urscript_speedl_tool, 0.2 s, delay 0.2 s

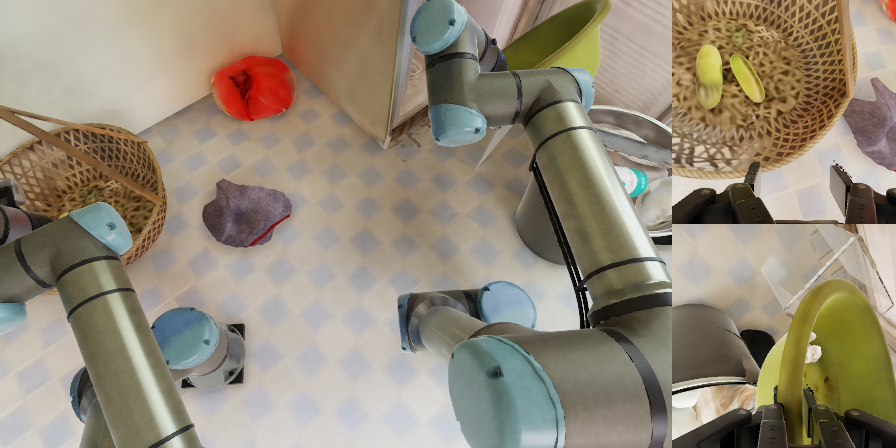R 325 593 599, 63 71 33, -9 -35 93, 17. L -507 698 328, 0 94 35, 92 -14 38, 59. Camera 991, -2 89 46, 100 2 0

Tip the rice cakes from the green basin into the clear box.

speedl(in_tool([-0.001, -0.001, -0.003, 0.00, -0.01, 0.02]), a=5) # right
rq_move(255) # right
speedl(in_tool([0.000, 0.000, 0.000, 0.00, 0.00, 0.00]), a=5) # left
rq_move(84) # left
